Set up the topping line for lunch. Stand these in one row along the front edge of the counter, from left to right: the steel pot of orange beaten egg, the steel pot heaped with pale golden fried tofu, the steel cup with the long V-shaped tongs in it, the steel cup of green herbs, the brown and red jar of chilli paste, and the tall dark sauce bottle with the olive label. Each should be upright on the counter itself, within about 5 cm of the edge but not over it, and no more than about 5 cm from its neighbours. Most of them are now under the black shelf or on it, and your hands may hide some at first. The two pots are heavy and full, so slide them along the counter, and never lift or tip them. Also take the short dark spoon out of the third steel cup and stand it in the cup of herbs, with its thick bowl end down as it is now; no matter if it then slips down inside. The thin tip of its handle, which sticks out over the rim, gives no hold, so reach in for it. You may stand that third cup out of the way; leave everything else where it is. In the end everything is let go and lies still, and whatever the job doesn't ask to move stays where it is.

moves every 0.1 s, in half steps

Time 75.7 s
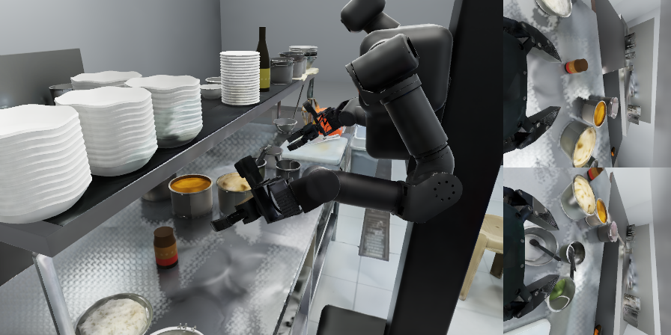C524 R533638615418557505507501600103e653590562 L474636461432556548557500582104e602592429

R504500530501506502490 L490506527501496502492
R508500559501512504490 L478510552501494504492
R512502576502516506476e504496528 L473512573505494502480e478512510
R511502579500518506480e509492537 L471512574505492502484e473510501
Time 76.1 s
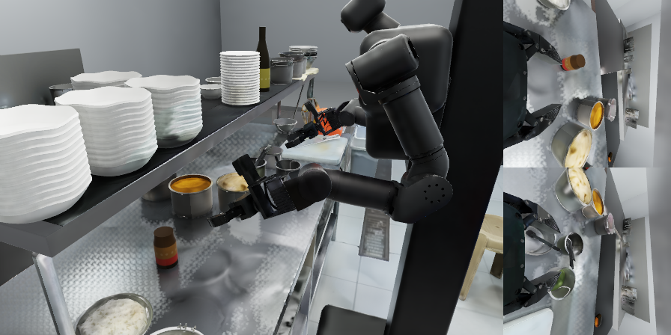C524 R534637626416553512515502599088e652590564 L470638470429554544553500585091e600594432

R517506577501516504486 L474512571501494504488
R514504576504516505479 L473510573503494503484
R511502579504516505483e497496529 L468508573504492505488
R512502576502516506487e500494536 L466506571504492505491e461512510
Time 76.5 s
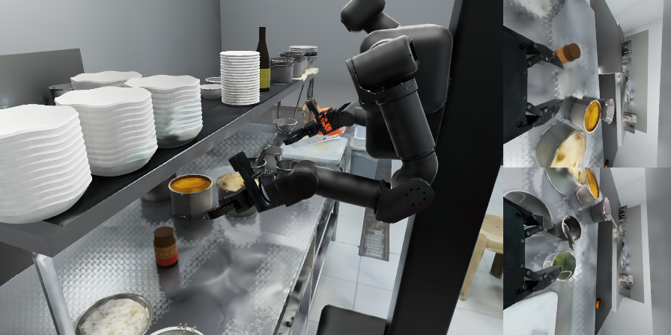C524 R536638641416550522526501597066e652590569 L464641484425552540547500588075e595597437

R508508576503514503480 L466506571503494503486e451512500
R499516575501516504484 L462504566499496503489
R493514575502516506488 L461502569501494502491
R482520570502514506485e469506539 L458500568503494503488e447512525
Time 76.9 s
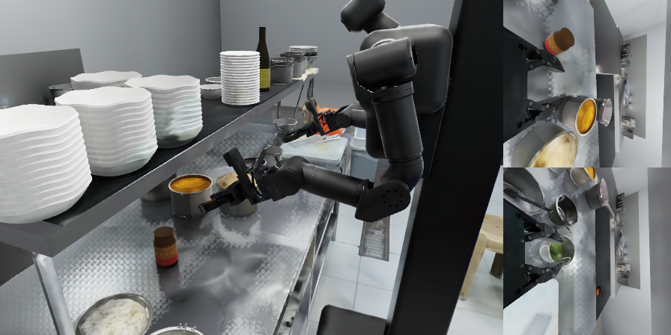C524 R536641655418547531536500593048e647591574 L457643496422551537543500590062e586599441

R472528565501512504488e465504546 L456500567503494501490e440508517
R468534558503508501491 L454500561501494502493
R467530546501508502491 L453496565501494502490
R468526537501506502494 L453496565501492502492e438502535
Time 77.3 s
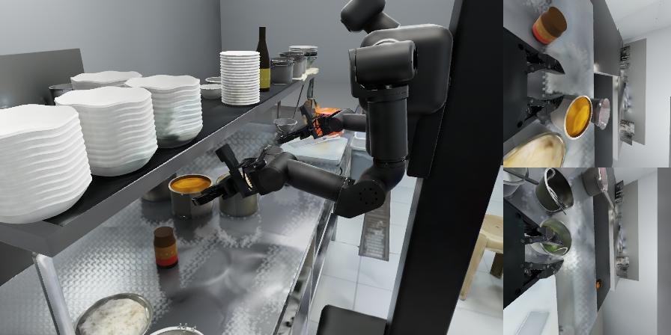C524 R530647666419546537542500591036e639592581 L449644508420550532538500593051e576601448

R468524530501504502495 L451494566503494501494e433500528
R481514517 L450494562501496502490
R492504507 L454492555501494502491
Re508494510 L461492552501494502493e446492528
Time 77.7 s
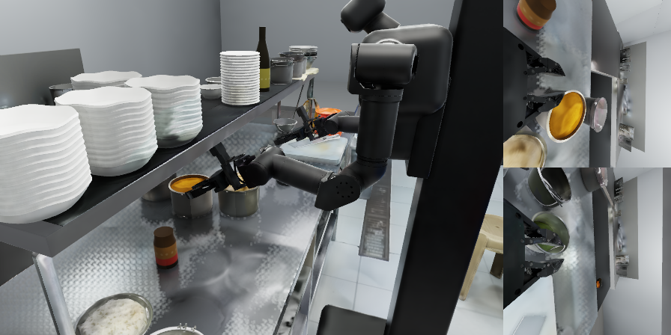C524 R527649669419545538543500590033e635593583 L441644519418550529533500594041e565600455

Re508494512 L468494541e447490512
R504504499 L478494523
R503506497 L483494517500498500495
L483498519500496500495
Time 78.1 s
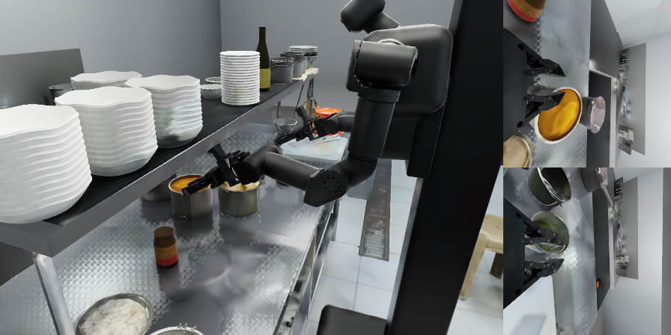C524 R527649669419545538543500590033e635593585 L437644523418550527532500595038e559599456

L485498522e461490492
L487496517e459490481
L483496506
L487496511499498503500
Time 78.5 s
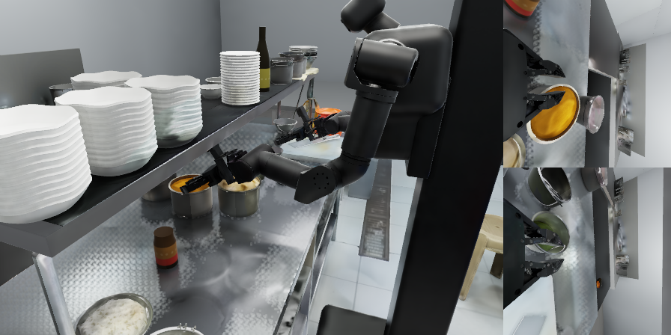C524 R527650669419545538543500590033e635592585 L434644526417550526531500595036e553597456

L490498514
L491498516e467490490
Re507494508 L492498507e469490483
Re507494508 L490496497
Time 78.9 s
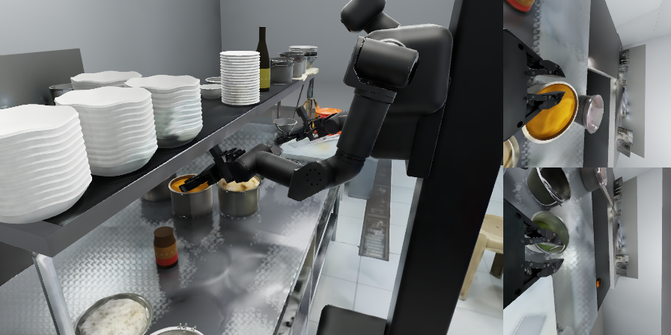C524 R527649669419545539543500590033e636592585 L433644529417550526530500595036e550596455

L497498499
hold
hold
hold
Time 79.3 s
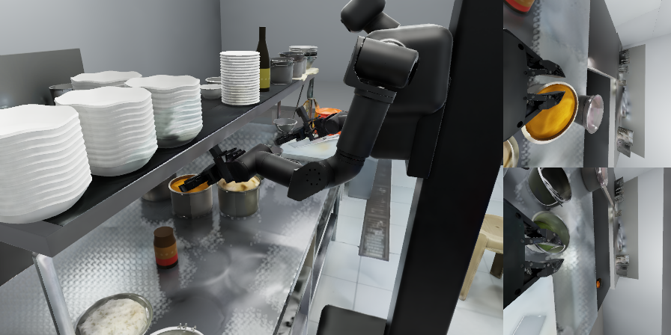C524 R527650669419545538543500590033e636592586 L433644529417550526530500595036e549596455

hold
R487516507 L484510502
R478530510 L473518503502498499500
R477524506 L478514504
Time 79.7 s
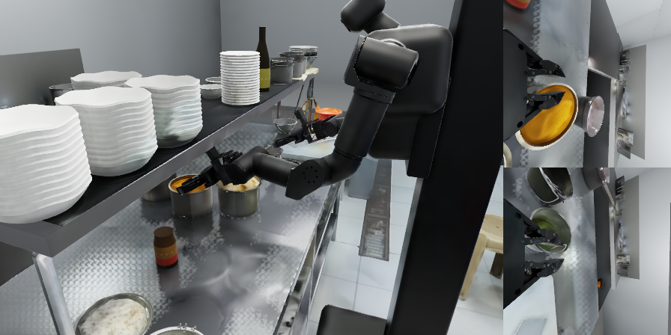C524 R525654670420545539543500590033e633592587 L430646529417550526529500596036e547595457

R480518505 L485512505e471488497
R484520503 L488516502e469486492
R486520503 L486518496
R486516503 L489514500
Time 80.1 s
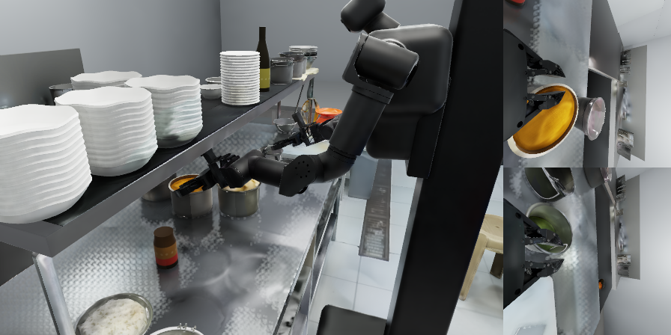C524 R523658671420545539543500590033e629593588 L428649529417550525529500596036e543593456

R490508501 L495508504
R493502498498500501468 L499502504500500500465e488494496
R495498498499500503468 L499500504500500500465e489494493
R496498499501500502477 L497498499498502501474
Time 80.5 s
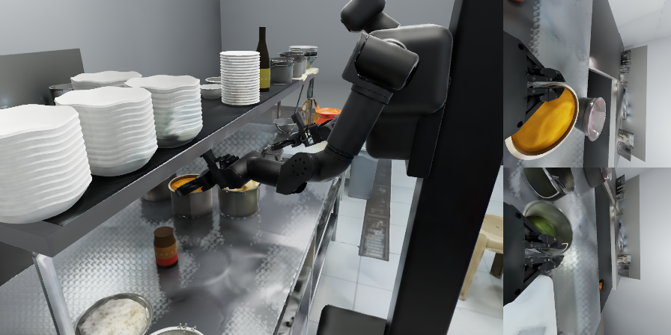C524 R522658671419545538543500590015e627593588 L428650529417550525529499596010e541593456

R497498499500500500487 L500500500498502501491
R497500499500500500487 L500500500498500501491
R498498501500500500487 L500500500500500500491
R498494501
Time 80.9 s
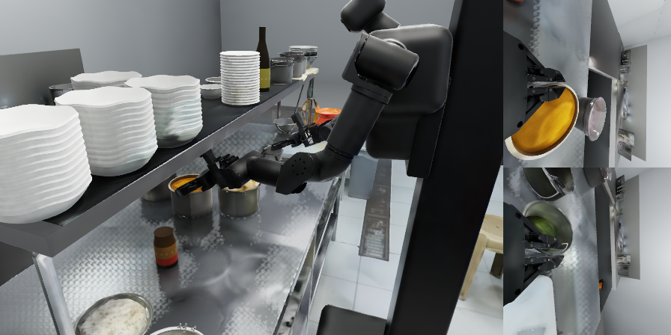C524 R522658671419545538543500590015e627593588 L428650529417550525529500596010e541593456

R498488501
R500482500
R501478504
R501484504 Le485492488
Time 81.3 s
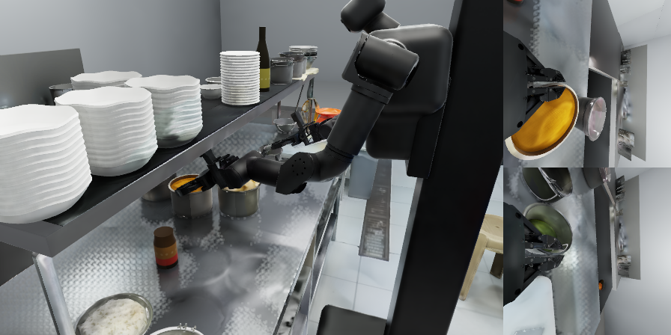C524 R522656670420545538543500590014e628593588 L428650529417550525529499596010e541592456

R499490504 Le485492488
R499494504
R499494504
R499494504
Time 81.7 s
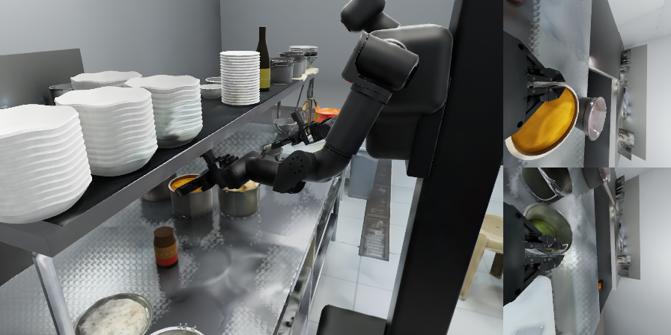C524 R522656670420545538543500590014e629593588 L427650530417550526530500596010e540592455

R499494504
R499496503
R499496503
hold
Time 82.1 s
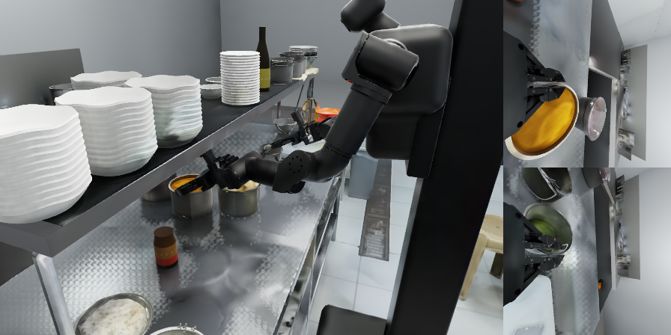C524 R522656671420545538543500590014e629593588 L428650529417550526529500596010e539592454

hold
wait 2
R528496501500498500490 L503500473
R556494502500494500490 L505500449
R577492500500492500490 L505502430
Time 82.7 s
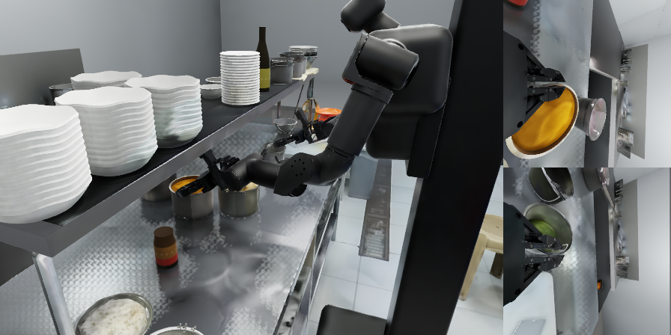C524 R528654671418544536541501591014e634591588 L429650525418550527530499595010e541592450

R579488495499490498490 L502502423
R573484496501490497490 L504502428
R560470483501488497490 L506504432
R547458471501486497490 L508504433
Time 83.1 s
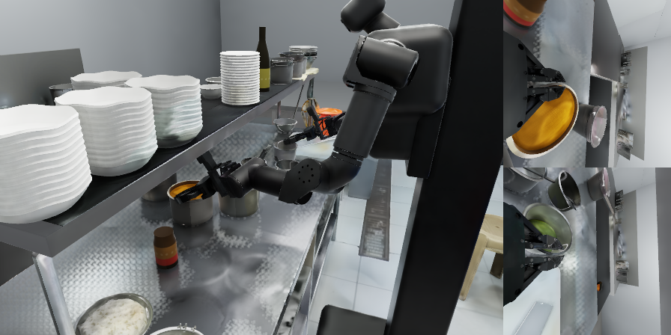C524 R540648668415545529533501594014e645588587 L430649514417550527530499595010e544593440

R540450464502484499490 L509504431
R538450463499484498490 L511504430
R537450459499484498490 L514504431
R532444459501484497490 L515506433
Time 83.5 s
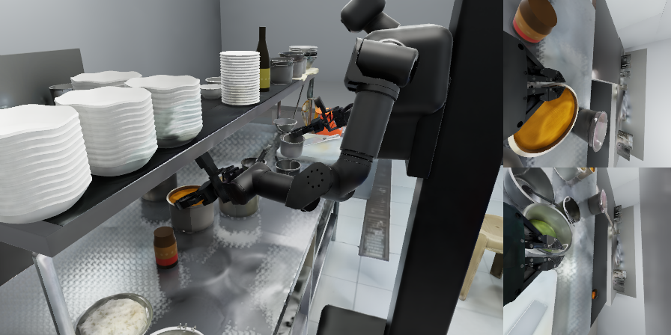C524 R546637661413544520522501598014e656582586 L433649503417549527530499595009e547592430

R522470473501490497490 L511506452
R518472468499490498490 L512506451
R519466451499486498490 L518506443
R521458446500484500490 L519508434
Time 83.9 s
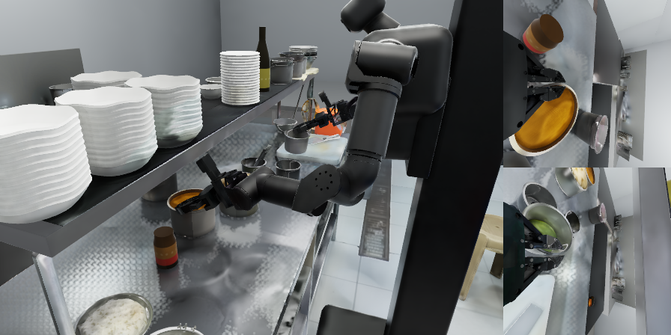C524 R549629653411544512513500599014e662577584 L436649495417549527530498595009e551590423

R516472437500486500490 L523508433
R509484431499488498490 L527508433
R506488428499486498490 L526508436
R503496429499488498490 L529510437
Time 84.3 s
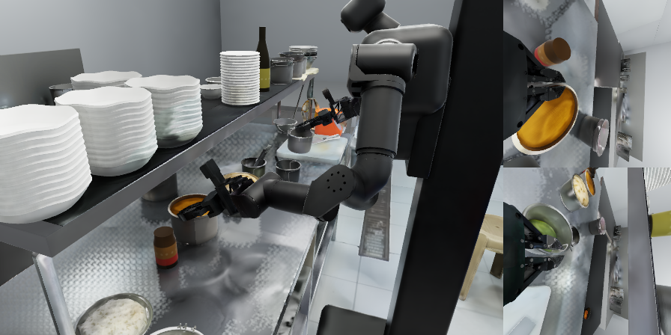C524 R550624640411545504504500600014e668574581 L440648484417549527530498595009e555588415

R497502427499490498490e517496469 L530510436e537486461
R495506425499490498490 L531510438e538486463
R494506424498490501490 L536512439
R494506424498490501490 L537512438
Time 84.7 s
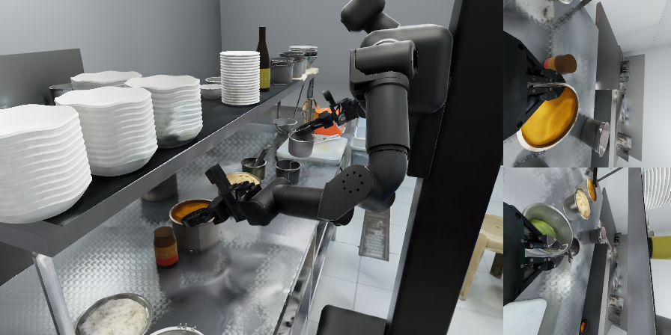C524 R548624626411545498497500600014e671573576 L445648475417548527530498596008e562584407

R495506425497490499490 L538512440
R495506425499490498490 L539514442
R494506422499490498490 L541514443
R494506424498490501490 L542514445
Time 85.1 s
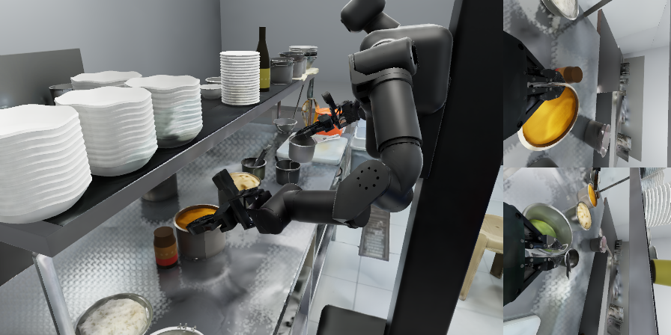C524 R546624611411545491490499599014e673571572 L451648465416548526529499596007e567579400

R492504424498490501490 L541514443
R494506424497490499490 L541514443
R494504424497490499490 L540514445
R495508425499490498490 L542514445e536476477
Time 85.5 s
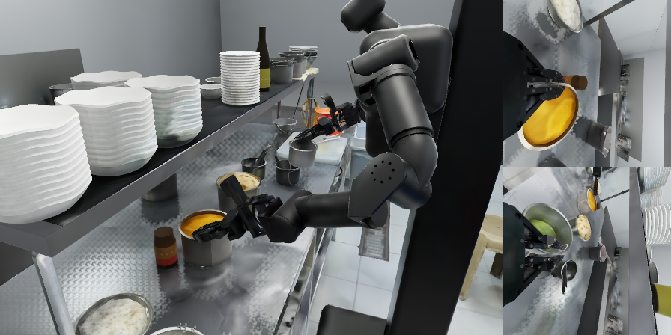C524 R545625597412545485483499599014e675570570 L457648456416548526530499596007e572574395

R494508422499490498490e511486500 L544514444e539474478
R494506424498490501490e510486503 L543514442
R494516424498490501490 L542514445
R495526425497492499490 L542512445
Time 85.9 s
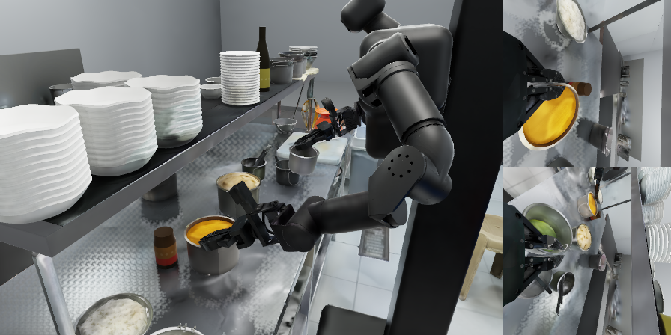C524 R543627583413545480477499597014e675569570 L464648446416548526529499596007e578569391

R493526426497492499490 L542512445
R492534435498492501490 L541514447
R491544439498492501490 L539512448
R495552444497494499490 L537512449
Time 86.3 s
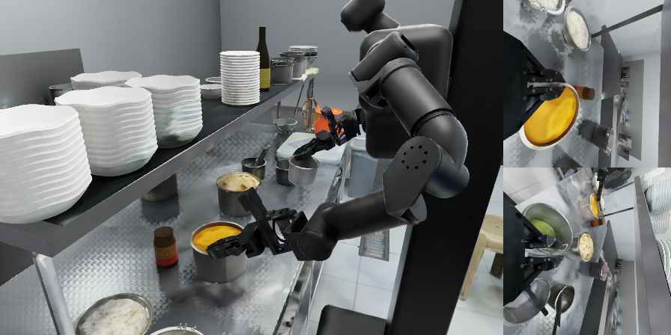C524 R542634571414545475472499596014e674571569 L470648438417548527530499595008e582564388

R493554450497494499490 L537512449
R494562453 L536512451e532484495
R494562458499496498490 L534512452e531486498
R496564459e477524506 L535512449
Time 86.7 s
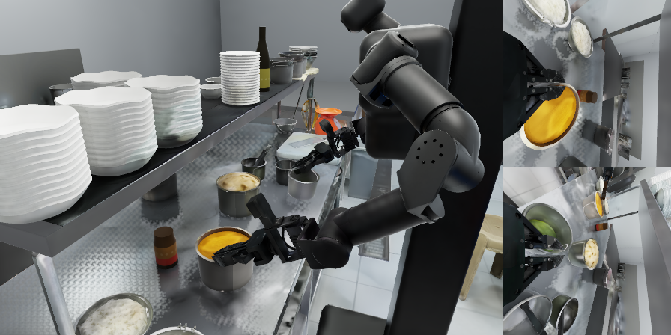C524 R540645563415545472469500595014e670576567 L475648430417548527530499595008e587560386

R494566464498496501490e471528508 L538512446
R499554473 L531512457
R499546485 L531512457
R500542494 L536512451
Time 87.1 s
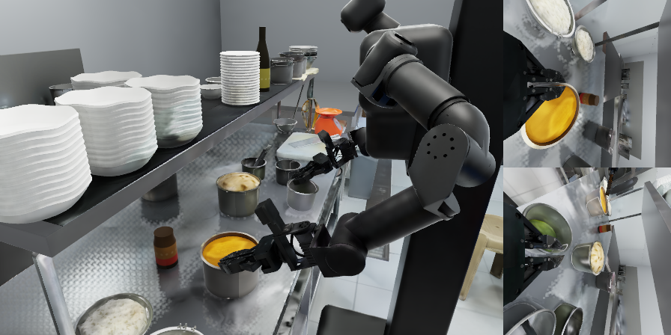C524 R540655559415544470467500594014e666580568 L480648423417548527530499595008e590557385

R502532495499500498520 L538512446
R501512497499500498520 L536512447
R503508497499500498517e499498515 L534512452
R503506497499500498507e499498515 L533512454
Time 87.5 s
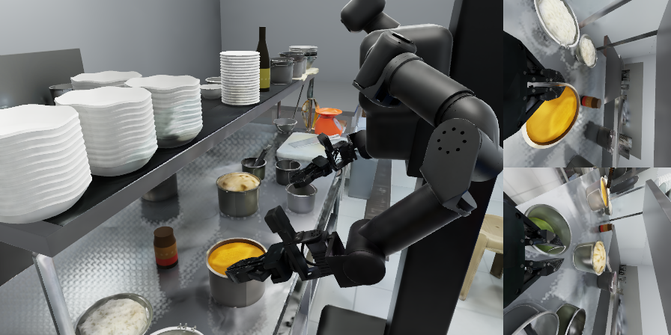C524 R539657559415544471467500595031e665580569 L485648416417548527530499595008e593555385

R512478498 L530512460
R518450502 L528512460
R517446524497512492500 L522512471
R517462541496524482500 L515512482e515500505
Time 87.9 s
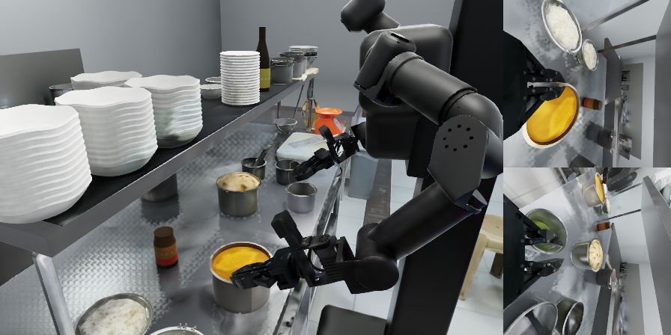C524 R541649562416548475473503596032e669576569 L488648412417548527530499595008e595554385

R510478547493530479500 L511512488e512502504
R506486547491530480500 L509510488
R503492550491532480500 L509512490
R501490551493532481500 L509512490
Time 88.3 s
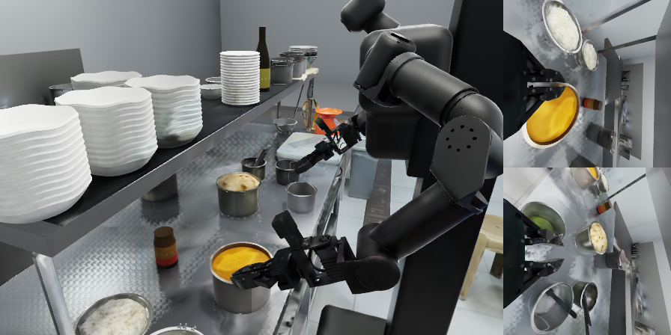C524 R543647572420560490496511599032e671575564 L488648411416548527530499595008e596554386

R500490549492530484500e492510494 L507510491
R498488547490530484500e485516501 L507510491
R498490549491530482500 L507510491
R495488551492532484500 L507510491
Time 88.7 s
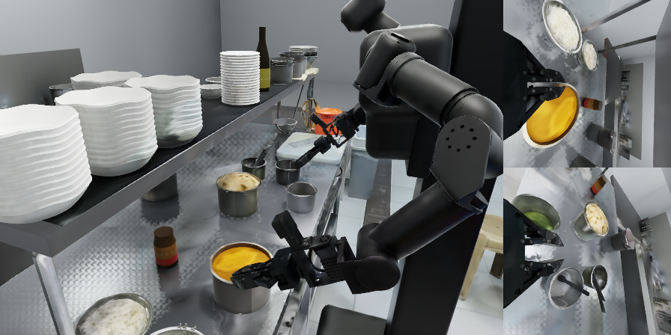C524 R543646582429570503520517596032e667579561 L488648411417548527530499595008e596554386

R493486551491532486500 L507510491
R493488551491534486500e452540491 L507510491
R493486553491534486500e444542497 L507510491
R496488554491530486500 L507510491
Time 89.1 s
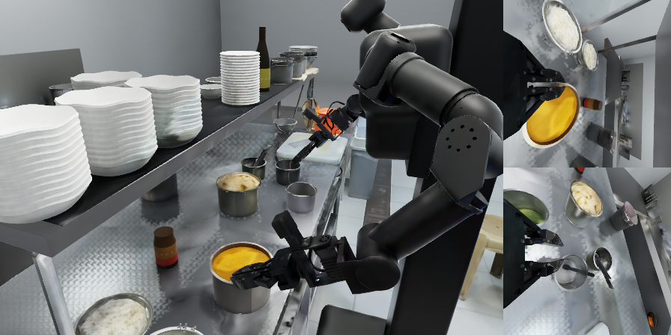C524 R544645591439579512544521587032e657587557 L488648411417548527530499595008e596554386

R493496558490530489500 L507510491
R490504555490526491500 L507510491
R493512547492520490500e441528512 L507510491
R495508529496510495500e478510523 L507510491
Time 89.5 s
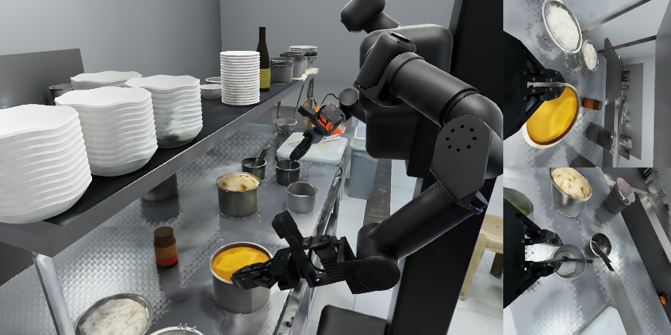C524 R543646600447583516559522578032e643595555 L488648411417548527530499595008e596554386

R502512523499506496500 L507510491
R504516518496504495500 L507510491
R501516515496504495500e497502529 L507510491
R499512515e508498533 L507510491
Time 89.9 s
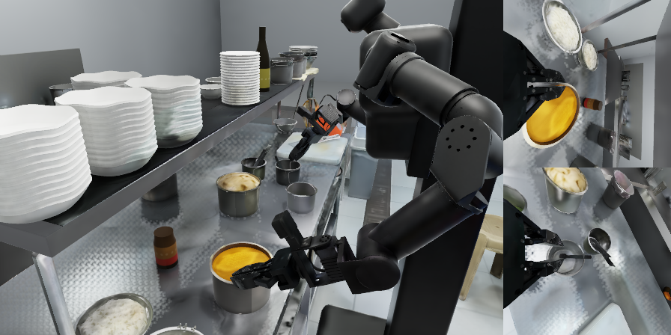C524 R542648604449584517562523575032e641595558 L488648411417548527530499595008e596554386

R505516513499502496500 L507510491
R505516509496502495500 L507510491
R502514512e507496532 L507510491
R500512513499502496500e516492539 L507510491
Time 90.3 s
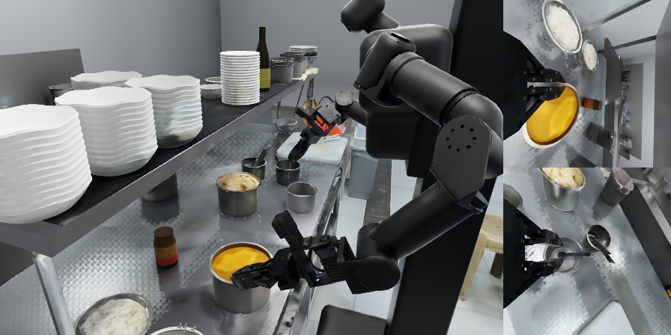C524 R542649606450585516564523573032e642595562 L488648411417548527530499595008e596554386

R508514506 L507510491
R506508498 L507510491
R503504497 L507510491
R503504497 L507510491
R504504499 L507510491
R504504499 L507510491
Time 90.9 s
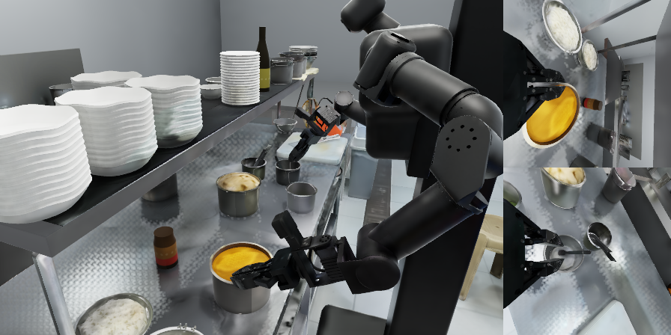C524 R543650607452586516564523573032e643595565 L488648411417548527530499595008e596554386

R504504499 L507510491
L507510491
L507510491
L507510491
L507510491
L507510491
L507510491
R488520502 L515512482
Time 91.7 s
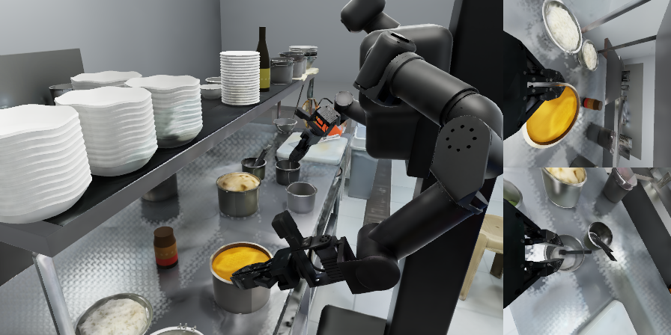C524 R543652607452586516565522573032e643594566 L488648411417548527530499595008e596554386

R478542504 L523514475
R471552502e503494537 L528516467
R469552502e501494544 L530516466
R477550506 L525516474496498495527
